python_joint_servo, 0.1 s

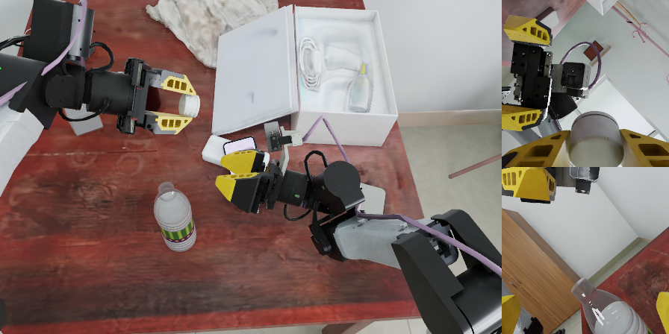R joints 27 109 48 76 -51 52, 340 9 244, 19 97 16, 77 -4 -63, 94. L joints -15 105 113 -56 56 -92, 384 67 359, 16 -89 -42, 74 -17 65, 32. Camera -2 -5 830, 51 -4 -86, -2 -100 4
right.servo_j([0.474, 1.899, 0.837, 1.321, -0.888, 0.903])
right.gripper.move(0.094)
left.servo_j([-0.258, 1.827, 1.970, -0.972, 0.969, -1.608])
left.gripper.move(0.032)

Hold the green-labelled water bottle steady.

right.servo_j([0.623, 1.830, 0.643, 1.275, -0.544, 0.496])
left.servo_j([-0.320, 1.667, 1.910, -1.260, 0.598, -1.566])
left.gripper.move(0.020)
